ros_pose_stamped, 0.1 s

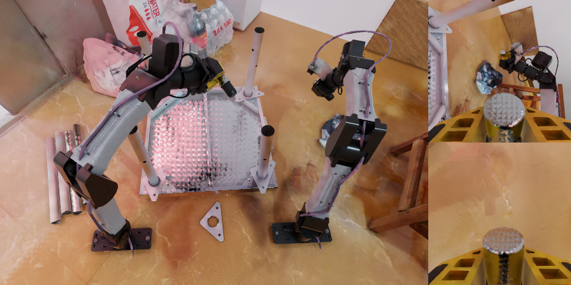R 501 -433 219, 54 6 -84, 59 -73 33, 26. L 377 -32 407, 45 -81 -38, -1 -43 90, 27. Camera -145 4 900, 51 -2 -86, -4 -100 0
right_pose: {position: {x: 0.5008, y: -0.4333, z: 0.2189}, orientation: {x: 0.891, y: 0.357, z: 0.270, w: 0.076}}
right_gripper: {position: 0.0264}
left_pose: {position: {x: 0.3769, y: -0.0315, z: 0.4074}, orientation: {x: 0.821, y: 0.122, z: 0.199, w: 0.520}}
left_gripper: {position: 0.0266}

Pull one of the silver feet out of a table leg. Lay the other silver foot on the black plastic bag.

right_pose: {position: {x: 0.4761, y: -0.4480, z: 0.1696}, orientation: {x: 0.902, y: 0.383, z: 0.194, w: 0.052}}
right_gripper: {position: 0.0000}
left_pose: {position: {x: 0.3940, y: -0.0446, z: 0.4042}, orientation: {x: 0.808, y: 0.152, z: 0.196, w: 0.535}}
left_gripper: {position: 0.0000}
